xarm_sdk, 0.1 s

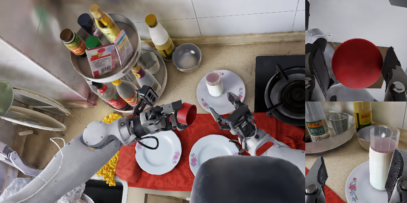R 457 88 144, 72 68 10, 69 -72 -7, 71. L 366 163 334, 33 -94 8, 17 15 97, 58. Camera 117 -10 1131, 31 30 -90, 10 -96 -28
right.set_servo_cartesian([456.9, 87.8, 143.7, -35.0, -82.8, -101.3])
right.set_gripper_position(503)
left.set_servo_cartesian([366.3, 162.9, 333.8, 85.2, 12.2, 18.5])
left.set_gripper_position(406)

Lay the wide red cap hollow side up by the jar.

right.set_servo_cartesian([425.7, 89.3, 184.8, -24.2, -75.1, -107.0])
right.set_gripper_position(504)
left.set_servo_cartesian([366.4, 162.9, 334.0, 85.2, 12.1, 18.5])
left.set_gripper_position(121)
